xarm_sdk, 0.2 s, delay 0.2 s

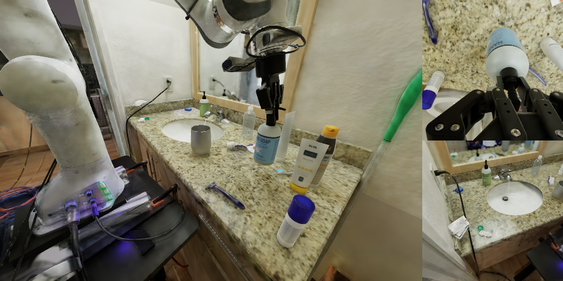R 409 -358 202, 1 -25 -97, 100 3 0, 26. Camera -17 -508 327, 66 61 -44, 68 -73 2
arm.set_servo_cartesian([409.4, -357.9, 201.8, -179.9, 14.2, 91.5])
arm.set_gripper_position(249)

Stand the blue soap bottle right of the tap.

arm.set_servo_cartesian([457.7, -265.1, 212.1, -179.9, 14.2, 101.3])
arm.set_gripper_position(0)
